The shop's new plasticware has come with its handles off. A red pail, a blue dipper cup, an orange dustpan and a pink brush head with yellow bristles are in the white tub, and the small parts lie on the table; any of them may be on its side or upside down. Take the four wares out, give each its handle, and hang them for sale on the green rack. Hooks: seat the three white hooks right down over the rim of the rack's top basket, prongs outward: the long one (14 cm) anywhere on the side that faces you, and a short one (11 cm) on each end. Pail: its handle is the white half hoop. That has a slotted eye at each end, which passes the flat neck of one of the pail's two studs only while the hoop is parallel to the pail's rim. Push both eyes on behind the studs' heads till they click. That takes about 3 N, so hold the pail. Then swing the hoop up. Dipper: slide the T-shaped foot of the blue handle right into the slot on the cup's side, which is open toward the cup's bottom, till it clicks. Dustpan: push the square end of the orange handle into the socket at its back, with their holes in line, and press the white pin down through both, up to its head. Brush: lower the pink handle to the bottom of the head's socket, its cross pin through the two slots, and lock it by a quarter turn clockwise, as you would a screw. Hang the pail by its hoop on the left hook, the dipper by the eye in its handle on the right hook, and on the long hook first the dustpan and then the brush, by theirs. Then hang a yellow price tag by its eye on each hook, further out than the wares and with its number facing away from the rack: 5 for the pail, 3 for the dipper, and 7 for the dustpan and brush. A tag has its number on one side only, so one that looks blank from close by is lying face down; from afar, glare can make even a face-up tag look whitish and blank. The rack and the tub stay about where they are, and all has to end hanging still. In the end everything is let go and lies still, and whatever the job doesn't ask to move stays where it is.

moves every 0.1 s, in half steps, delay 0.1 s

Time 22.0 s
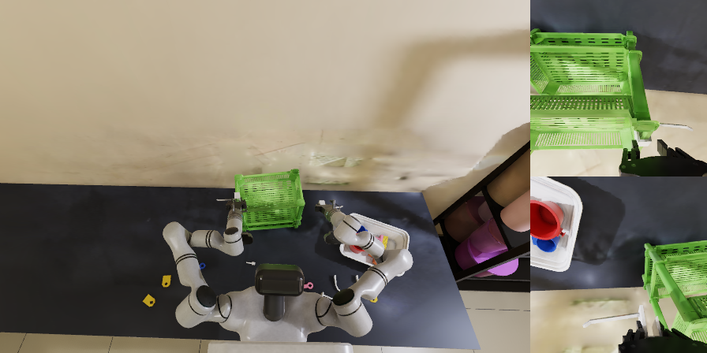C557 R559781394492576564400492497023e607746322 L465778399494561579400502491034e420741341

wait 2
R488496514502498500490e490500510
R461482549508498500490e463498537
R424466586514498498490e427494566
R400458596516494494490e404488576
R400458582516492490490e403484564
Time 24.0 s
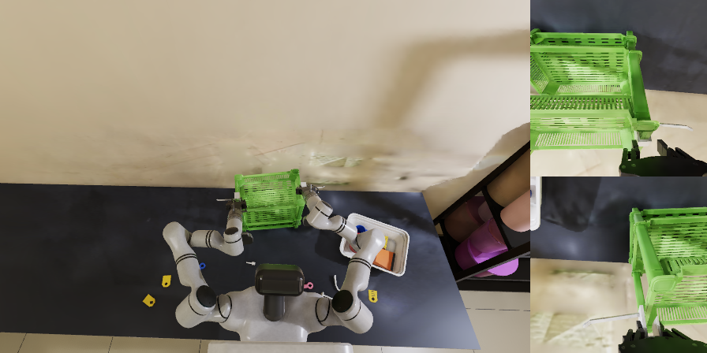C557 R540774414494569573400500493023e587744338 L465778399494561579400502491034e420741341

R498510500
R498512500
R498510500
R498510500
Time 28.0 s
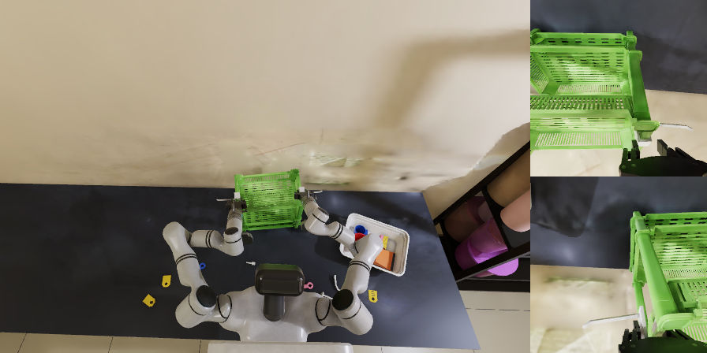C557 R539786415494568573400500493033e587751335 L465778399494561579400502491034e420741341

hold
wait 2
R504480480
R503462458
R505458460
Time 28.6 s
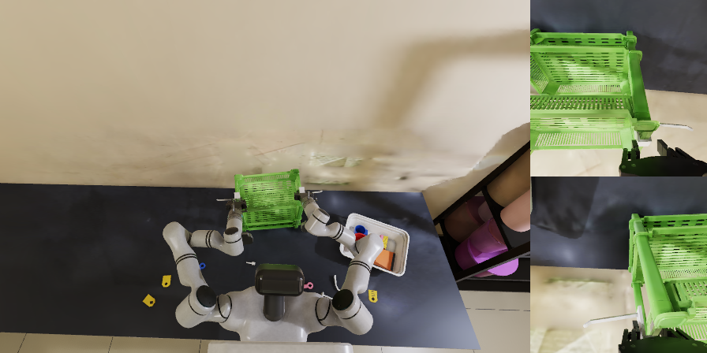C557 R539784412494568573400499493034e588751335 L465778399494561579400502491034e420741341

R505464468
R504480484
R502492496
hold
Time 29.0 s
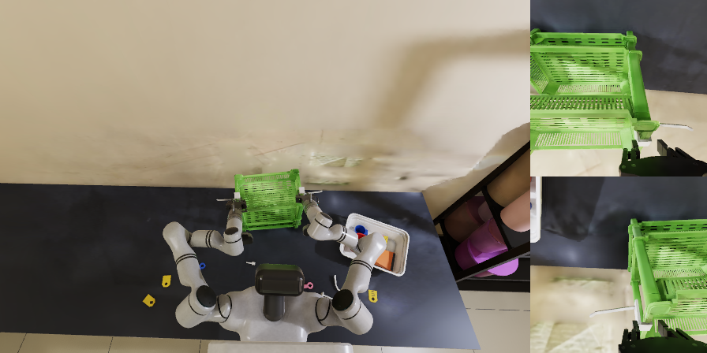C557 R539779407494568573400499492034e589748335 L465778399494561579400502491034e420741341

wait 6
R530488495e526492489
R580464482e569478464
R596460480e577474456
R558480489e543484473
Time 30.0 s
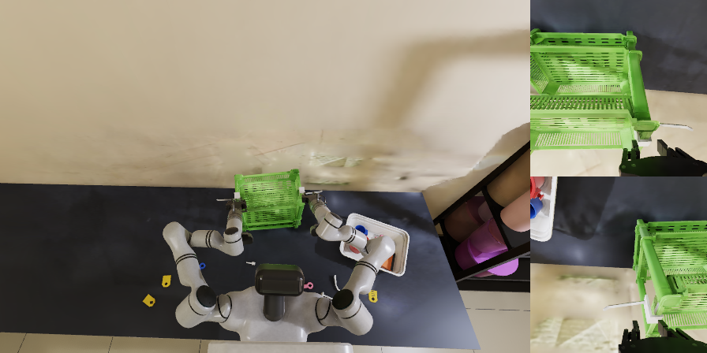C557 R546775405493568573400499491034e595746333 L465778399494561579400502491034e420741341

R516498496
hold
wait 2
R506524492494498496500e506502494
R521584466476494487500e516508484
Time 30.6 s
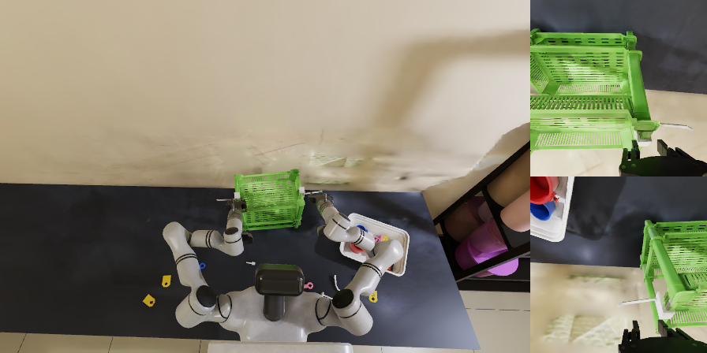C557 R553773403494568573400500492034e600744329 L465778399494561579400502491034e420741341

R544660423455488477500e525518471
R567712370437484471500e535524457
R584732318423484472500e539526449
R591718276417486478500e537524445
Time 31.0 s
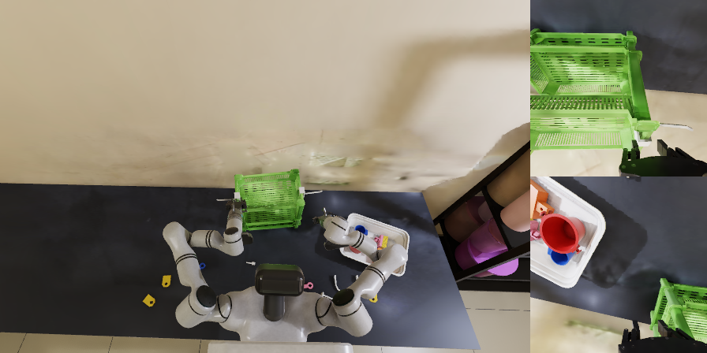C557 R562807383502590544403513479034e605747323 L465778399494561579400502491034e420741341

R586684252418488484500e535520443
R572636256424492490500e529516449
R551586299440496495500e521512460
R529544373464500499500e513506472
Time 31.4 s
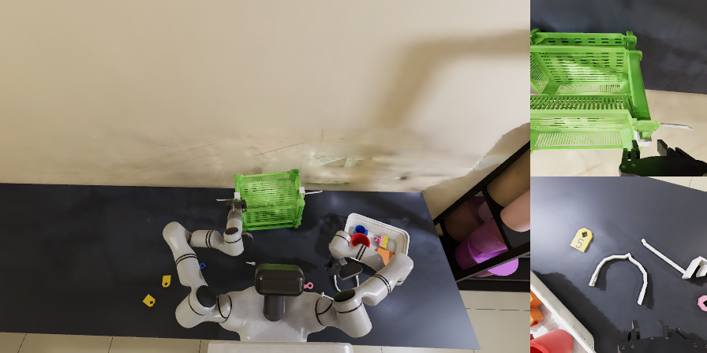C557 R578841334511599491407507464034e612751313 L465778399494561579400502491034e420741341

R513516450486502500500e508502486
R504504492
hold
hold
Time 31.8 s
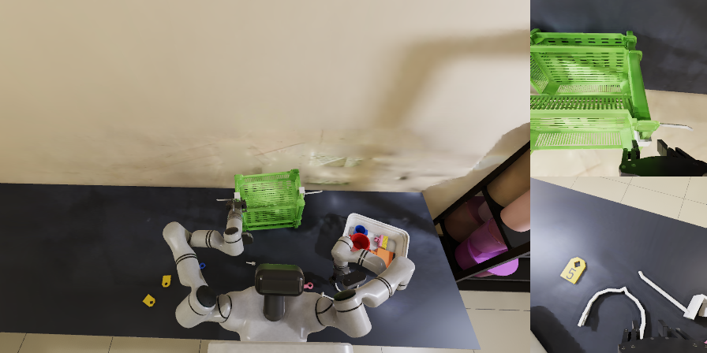C557 R581845323511597480407503464034e613752310 L465778399494561579400502491034e420741341

hold
R500512500502500500492
R500524496502500500492
R500530492500500500495
R500524496
R500524496
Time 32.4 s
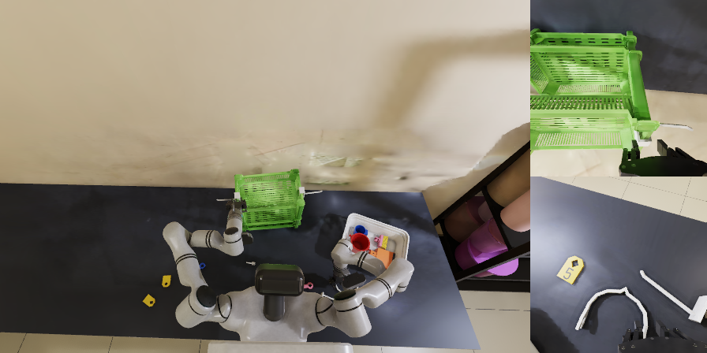C557 R582849323511597481407504464027e613754309 L465778399494561579400502491034e420741341

R500528494
R500530492
R500520494
R498514496
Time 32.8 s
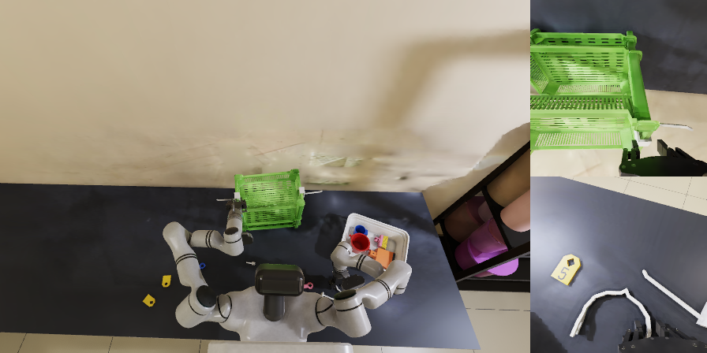C557 R582854322511597481407504464027e612756308 L465778399494561579400502491034e420741341

R500514498
R500514496500500500487
R500512496500500500487
R498508498500500500486
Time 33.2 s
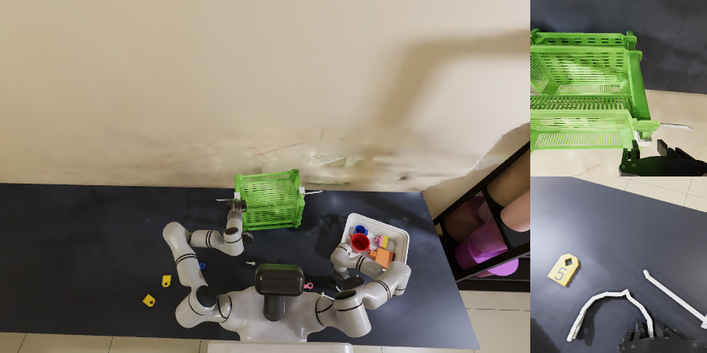C557 R582856321511597481407504464023e612758307 L465778399494561579400502491034e420741341

R498506498500500500493
R500504500500500500487
R498502498500500500490
R498502498500498500495
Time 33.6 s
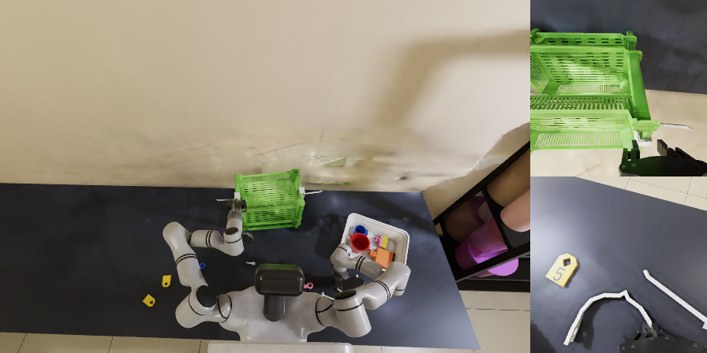C557 R582857321511597481407504465005e612758307 L465778399494561579400502491034e420741341

R498500498498498500495
R498500500498500500495
R498486500
R498470500
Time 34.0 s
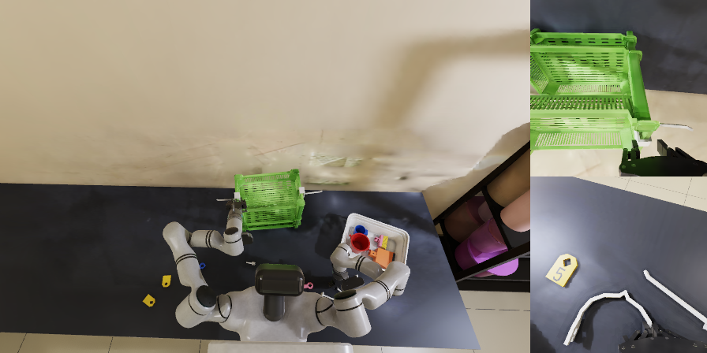C557 R582857321511597480407503464005e612758307 L465778399494561579400502491034e420741341

R500450502
R502438502
R504432502
R504432502
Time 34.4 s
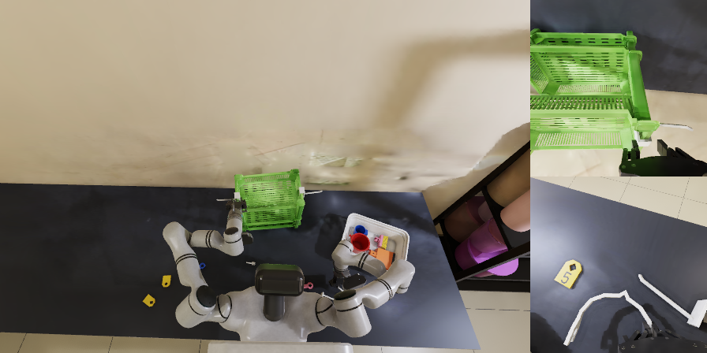C557 R582847321511597480407503465005e614753308 L465778399494561579400502491034e420741341

R504460502
R504486502
hold
hold
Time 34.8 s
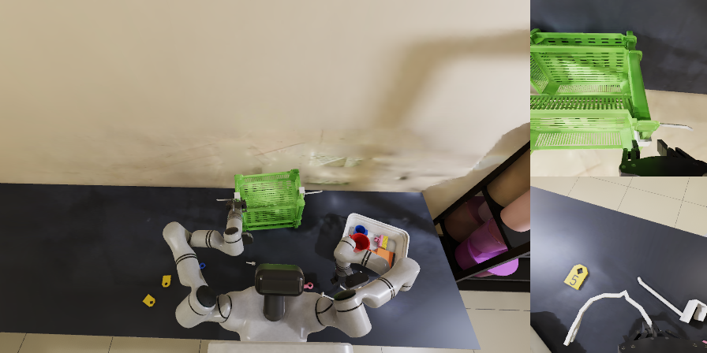C557 R582840321511597480407503464005e615749309 L465778399494561579400502491034e420741341

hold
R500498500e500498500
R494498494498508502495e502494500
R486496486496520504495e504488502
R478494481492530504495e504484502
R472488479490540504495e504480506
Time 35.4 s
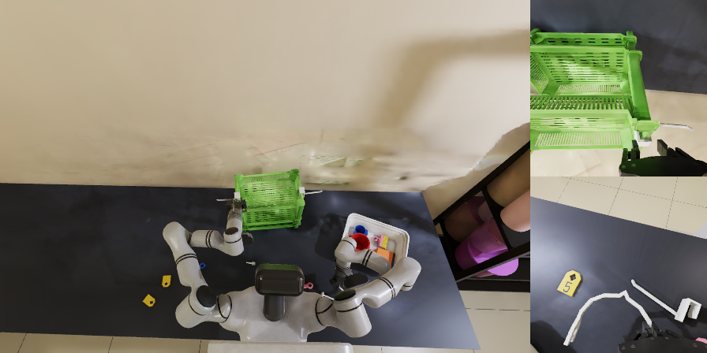C557 R580839319507597477403501474005e616747309 L465778399494561579400502491034e420741341

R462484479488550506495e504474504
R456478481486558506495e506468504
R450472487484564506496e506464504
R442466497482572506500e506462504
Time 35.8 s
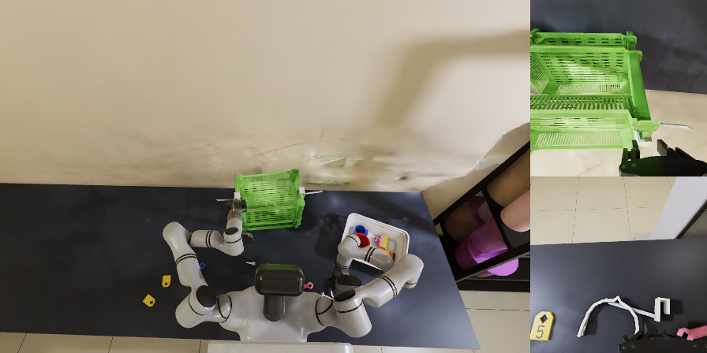C557 R573836314495595468400497507000e616743310 L465778399494561579400502491034e420741341

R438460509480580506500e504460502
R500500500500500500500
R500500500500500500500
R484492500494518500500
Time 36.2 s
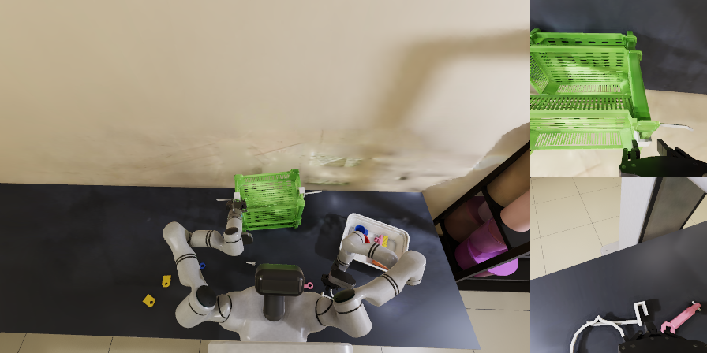C557 R565831314480591464409496541000e617736310 L465778399494561579400502491034e420741341

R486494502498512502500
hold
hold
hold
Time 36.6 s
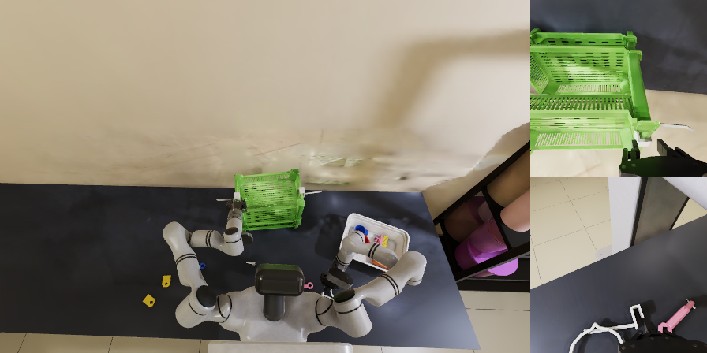C557 R563830314477591464412497547000e617736310 L465778399494561579400502491034e420741341

hold
R514508502500504500500e506500490
R546526505504512496500e517498466
R592546500508524490500e529494435
R632556485510528484500e532486413
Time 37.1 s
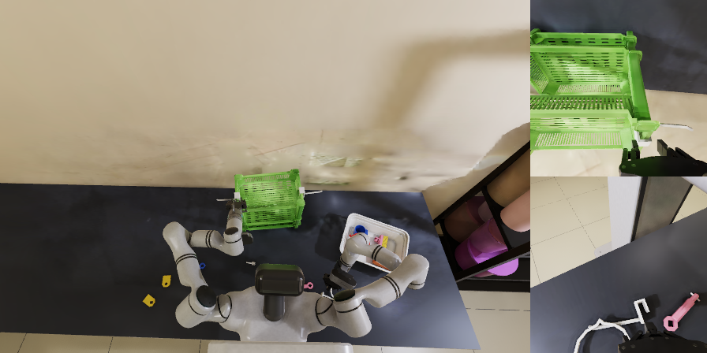C557 R569834315477592468415497552000e619735306 L465778399494561579400502491034e420741341

R651552467510528480500e528478409
R639538455506522480500e518476422
R597522462502512484500e509484450
R542508483500506492500e504494480
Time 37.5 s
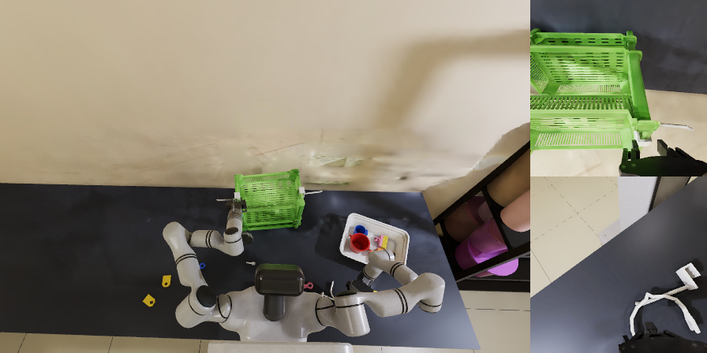C557 R593843309483596476423503564000e624732291 L465778399494561579400502491034e420741341

R508502500
hold
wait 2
R496510500502500500527
R496520496504498500527
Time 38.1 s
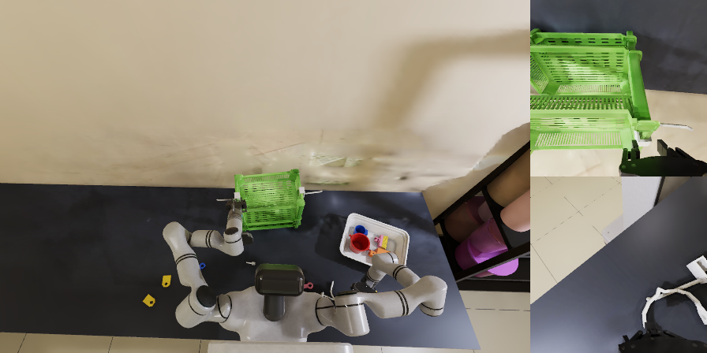C557 R599844307486596476425505566002e624732288 L465778399494561579400502491034e420741341

R492526490504498502522
R492526492504498502506
R492526492
R492528492
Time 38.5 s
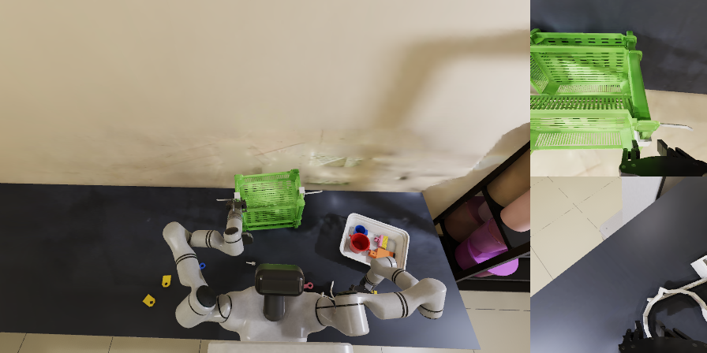C557 R598848307486597479425503566026e624734287 L465778399494561579400502491034e420741341

R494530492
R492530492
R494522492
R494514494
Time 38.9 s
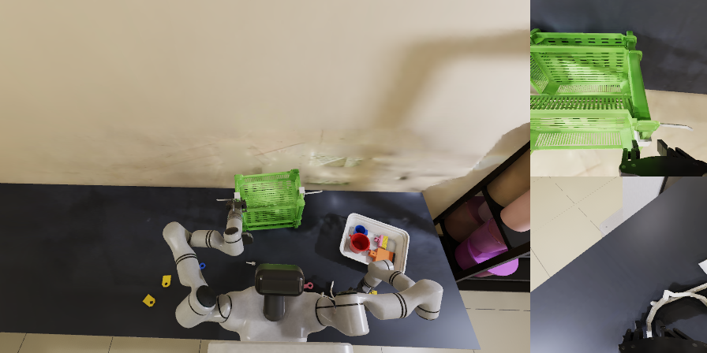C557 R597854305486597479424503565027e624738287 L465778399494561579400502491034e420741341

R498512496
R498508498498500500473
R498504498498500500473
R496500500500500500483
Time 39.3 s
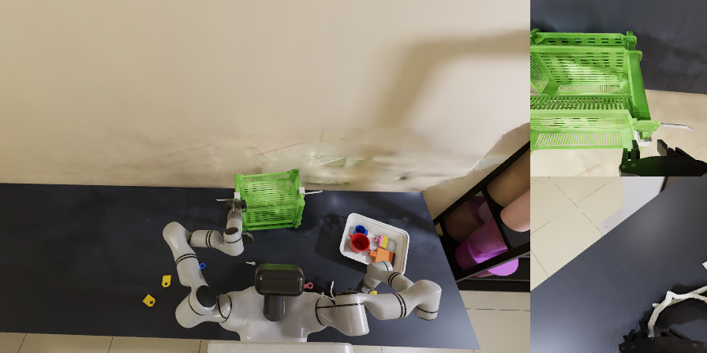C557 R597856305486597479425503566011e623740287 L465778399494561579400502491034e420741341

R498500498500500500495
R498500498500500500495
R500500498500500500495
R500486498
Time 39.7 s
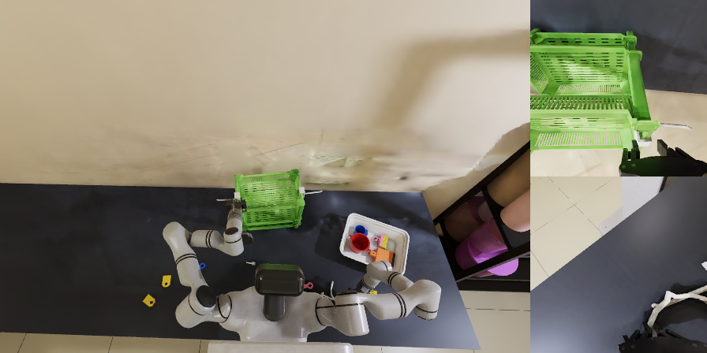C557 R597856305486597479425503566006e624740287 L465778399494561579400502491034e420741341

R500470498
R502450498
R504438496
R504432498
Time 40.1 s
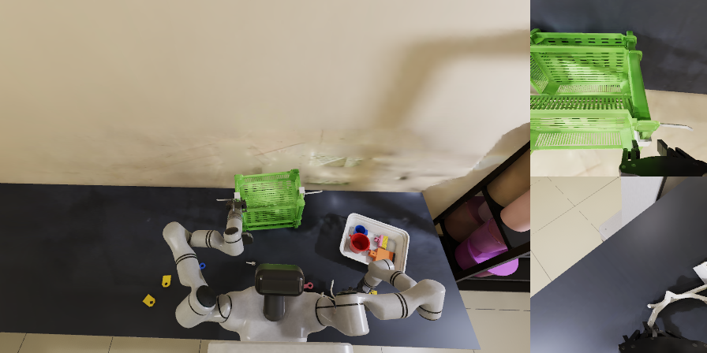C557 R596849305486597479425503566004e624734286 L465778399494561579400502491034e420741341

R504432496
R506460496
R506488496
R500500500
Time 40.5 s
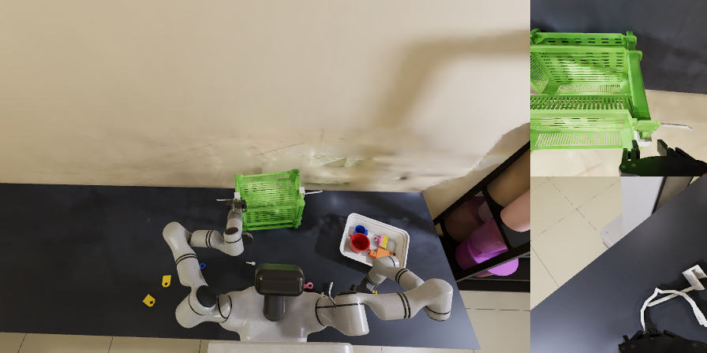C557 R596839305486597480425503566000e624726285 L465778399494561579400502491034e420741341

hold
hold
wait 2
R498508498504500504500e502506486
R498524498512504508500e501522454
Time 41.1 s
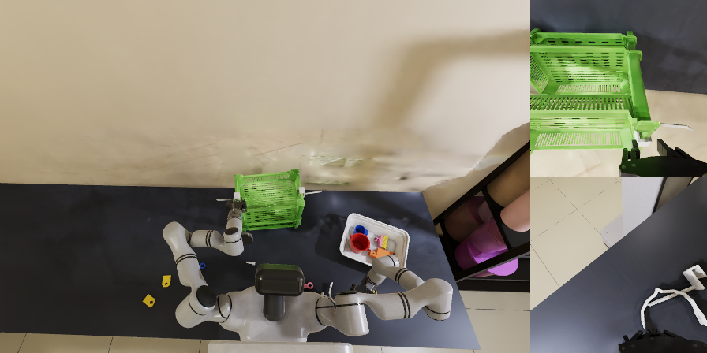C557 R596839305486597480424502566000e624726284 L465778399494561579400502491034e420741341

R504534496516508510500e500532430
R508528490514508506500e497528438
R506514492506506502500e497512466
R500504496
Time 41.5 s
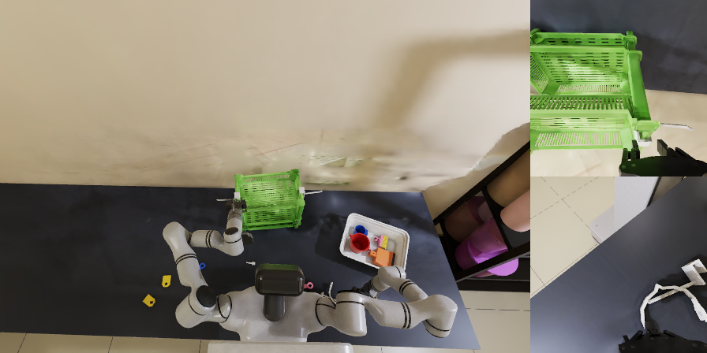C557 R597844305481598490427493568000e624730274 L465778399494561579400502491034e420741341

hold
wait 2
R498510500500500500527
R496520498500500500527
R494524498500500500522
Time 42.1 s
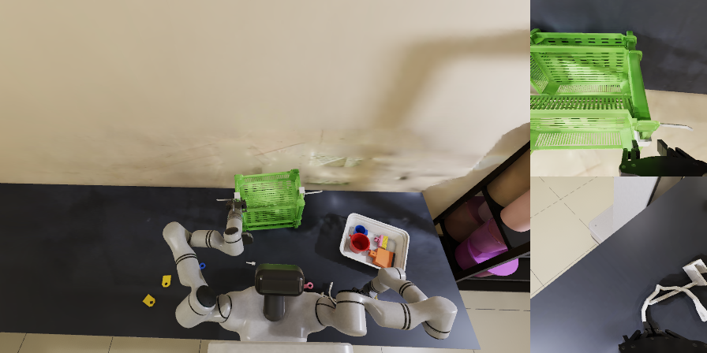C557 R597845305481598490427493568013e624732273 L465778399494561579400502491034e420741341

R492524502502500500505
R492526502
R494528500
R494530500
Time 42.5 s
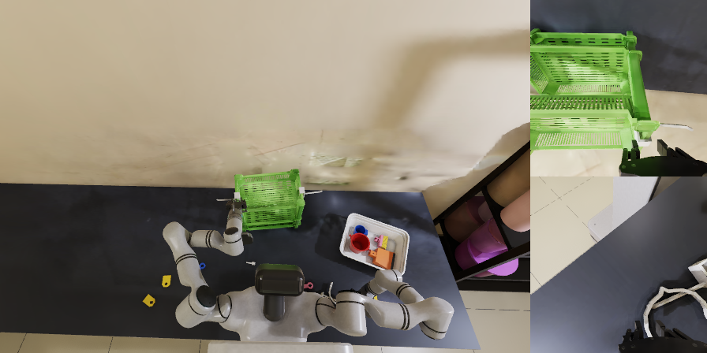C557 R596850304481598490428493569026e624736273 L465778399494561579400502491034e420741341

R494520500
R494514500
R498512502
R498512502500500500487
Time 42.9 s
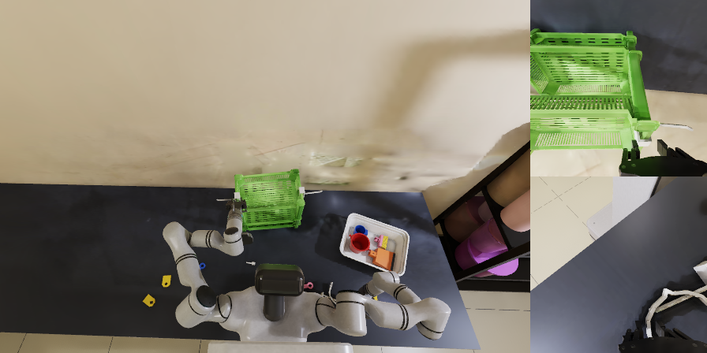C557 R595854304481598490428492569026e623740274 L465778399494561579400502491034e420741341

R498510502500500500487
R498508500500500500487
R500506500502500500494
R500502502502498500487
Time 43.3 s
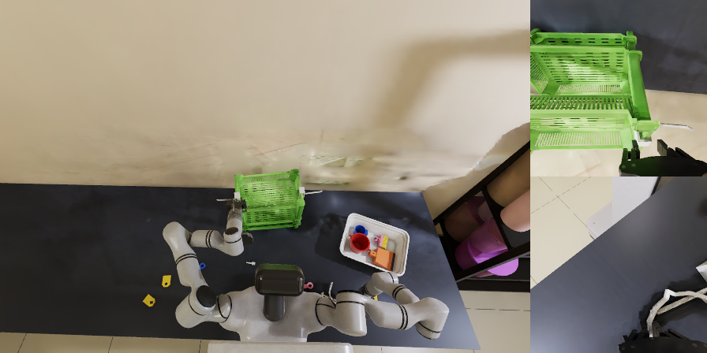C557 R595856304480598490428493569013e623741274 L465778399494561579400502491034e420741341

R500500500500498500489
R500500500500500500495
R500500500500500500495
R500500500500500500496
R500486500
R500470500
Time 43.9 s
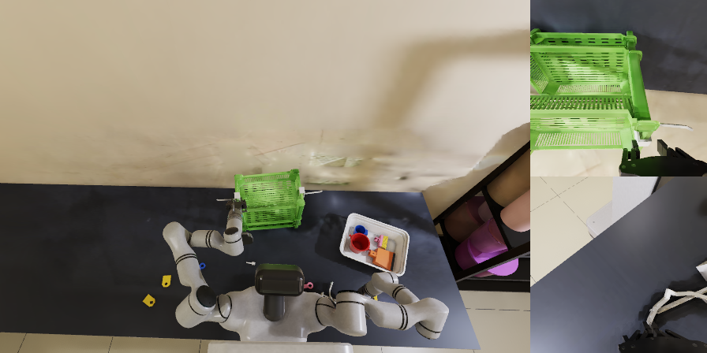C557 R595856304481598490427492568005e623741274 L465778399494561579400502491034e420741341

R504450498
R506438496
R508432496
R508432496
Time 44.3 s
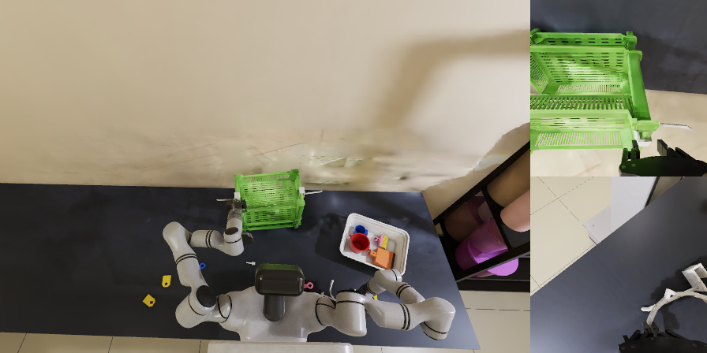C557 R594847304480597491427491568005e624734273 L465778399494561579400502491034e420741341

R506460496
R506488496
R502500496
R502500496
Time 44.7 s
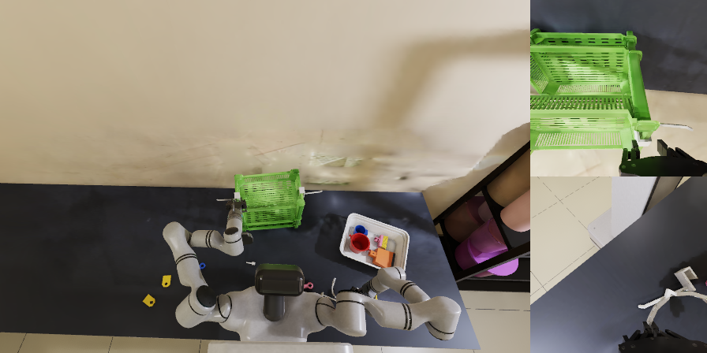C557 R594839304480598491427492568005e624726272 L465778399494561579400502491034e420741341

R502500496
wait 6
L502500500500502502500e498498500
L510498504500508504500e498496500
L520494508502516508500e498494500
L530490509506522512500e500490502
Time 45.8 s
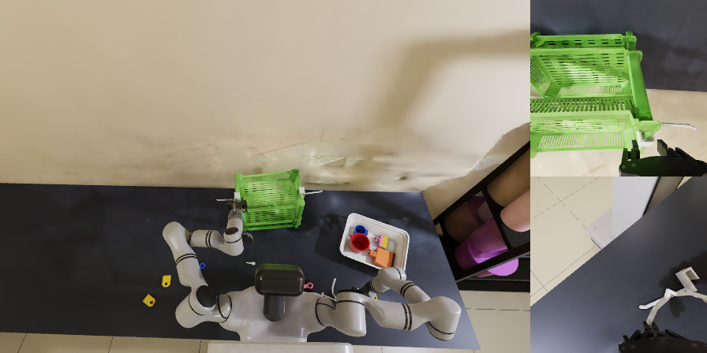C557 R595839304480598490427492568005e624726272 L466778399495561579400500494034e420741341

L540488511508528518500e502486504
L552484511510536522500e502482504
L560482511513540526500e500480504
L566482508515544530500e500478504
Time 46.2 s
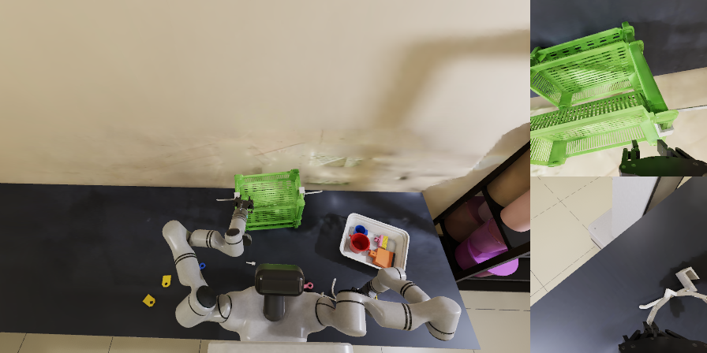C557 R595839304480598490427492568005e624726272 L474776401504557582402488514034e420739342

L574482504517550532500e500476502
L576482498519554534500e496476500
L580486490521556538500e498474502
L582490482523558539500e502472502
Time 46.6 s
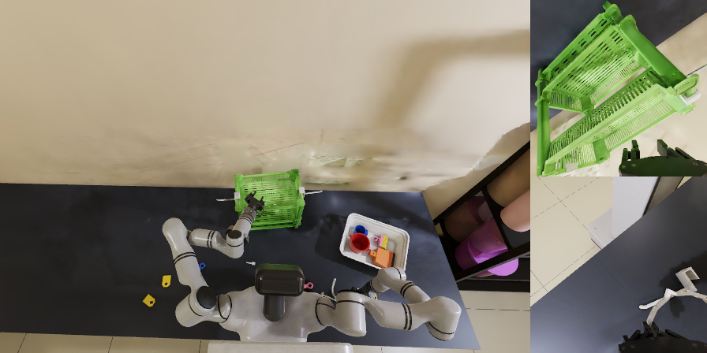C557 R595839304480598490427492568005e624726272 L491773402524550583422459548034e420734342

L583492474525560539500e502470502
L579496468527560541500e502470500
L577500460527560541500e502470500
L573506452529562541500e502470500
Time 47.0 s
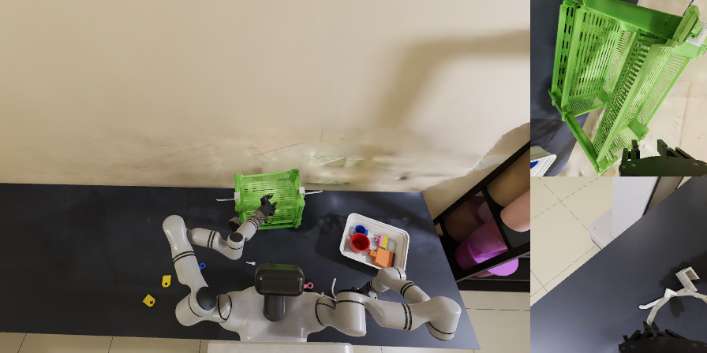C557 R595839304480598490427492568005e624726272 L508773396544547577465430563034e420728342

L565510445529562539500e500470498
L557516441529560539500e500470498
L551518437531558537500e502470498
L543522435529558533500e502472496
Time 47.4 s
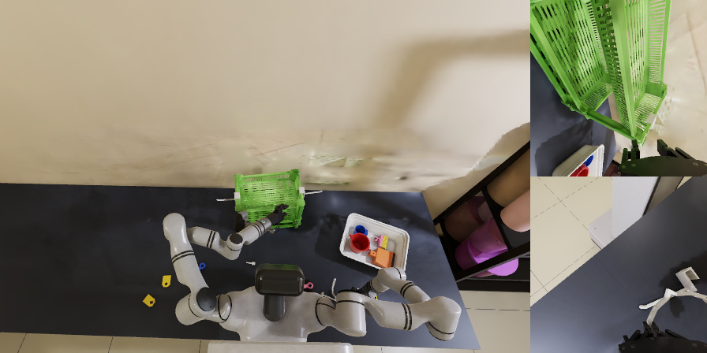C557 R595839304480598490427492568005e624726272 L521776384562548562516415550034e420722342

L534524433529556529500e498472494
L523524435527552527500e500474494
L519522436525550525500e500476494
L513522440522544521500e500478494
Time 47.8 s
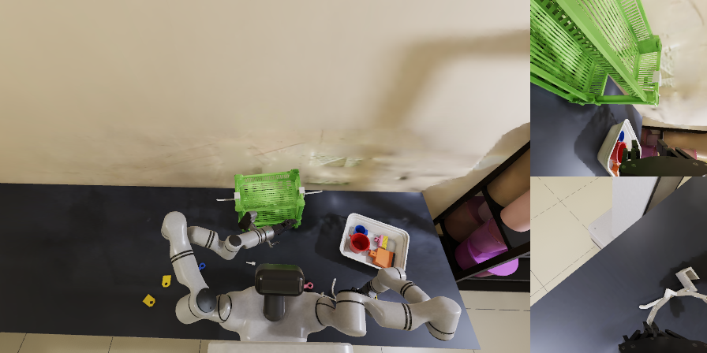C557 R595839304480598490427492568005e624726272 L527782370573552545549415519034e420717341

L505522446520540520500e500482496
L503518450518538516500e498484494
L499516458512530512500e500484496
L497514468512524510500e500488496
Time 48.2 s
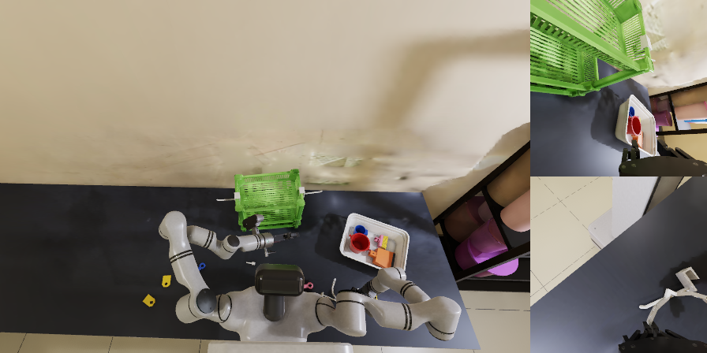C557 R595839304480598490427492568005e624726272 L528786359576556531561422491034e420714340

L498508478508516506500e500492498
L500504486504510504500e500494498
L500500494e500496500
hold
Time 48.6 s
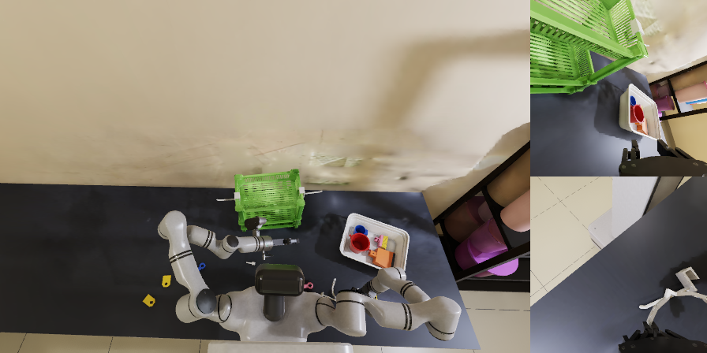C557 R595839304480598490427492568005e624726272 L528788355577558526563425481034e420712340

hold
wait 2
R500498516502498500495e500506504
R499496554508490502495e502520518
R492490608518480506495e505540536
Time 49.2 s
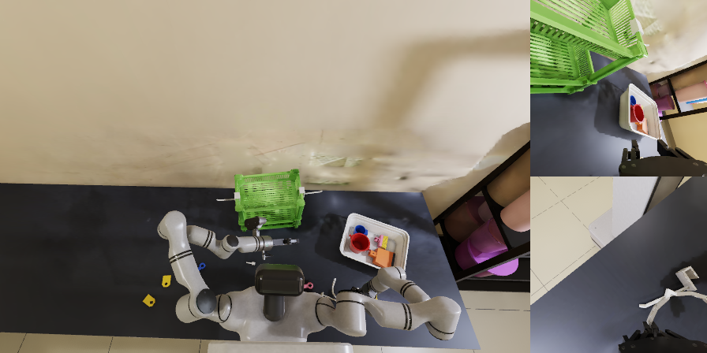C557 R595839306481598491426492567005e624727274 L528788354577558526563425481034e420712340

R473478653526472509495e503556556
R446462677528466515495e498566576
R414442686530460521495e486568596
R384420677531456529495e474566607
